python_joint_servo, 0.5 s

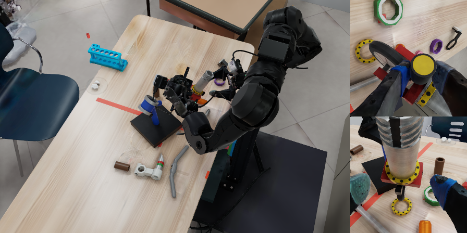R joints -32 34 -23 82 15 6 48, 193 -115 146, 84 54 -5, 53 -84 -4, 64. L joints -28 -9 43 78 -68 26 62, 274 -76 136, 6 -65 -76, -8 -76 65, 22. Camera -20 739 1240, 21 -52 -83, -93 -38 0
right.servo_j([-0.555, 0.598, -0.395, 1.433, 0.260, 0.111, 0.838])
right.gripper.move(0.064)
left.servo_j([-0.482, -0.156, 0.747, 1.367, -1.193, 0.450, 1.082])
left.gripper.move(0.022)

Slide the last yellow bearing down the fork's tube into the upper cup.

right.servo_j([-0.497, 0.627, -0.404, 1.783, 0.339, -0.006, -0.053])
right.gripper.move(0.065)
left.servo_j([-0.463, -0.465, 0.580, 1.530, -1.270, 0.338, 1.253])
left.gripper.move(0.000)
